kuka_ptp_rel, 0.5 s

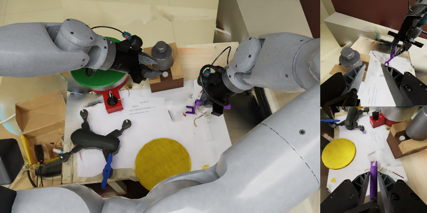R joints 24 -32 -74 -90 58 -7 35, 364 -288 91, 9 46 -88, 97 -22 -1, 17. L joints 0 -79 33 -75 -97 12 -15, 448 -167 159, 11 -72 -68, -95 -28 14, 40. Camera -19 -193 876, 44 3 -90, -8 -99 -7

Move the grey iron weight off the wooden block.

R: PTP_REL {A1 2.05, A2 0.02, A3 -1.28, A4 -1.22, A5 -0.19, A6 3.14, A7 -0.90}
R: GRIP(1.5)
L: PTP_REL {A1 -1.21, A2 -15.87, A3 -7.93, A4 18.64, A5 -20.45, A6 27.32, A7 26.37}
L: GRIP(51.2)
